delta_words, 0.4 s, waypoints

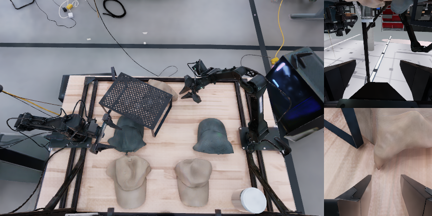R 118 1003 558, -76 59 -26, -24 11 96, 29. L -202 839 252, 97 0 -26, 26 0 97, 80. Camera 1029, 0 90 43, 100 0 0

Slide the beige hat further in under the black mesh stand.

R left 2 up 10 away 20 tipaway 1 ccw 11 tipleft 10 close 17 L right 0 tipaway 0
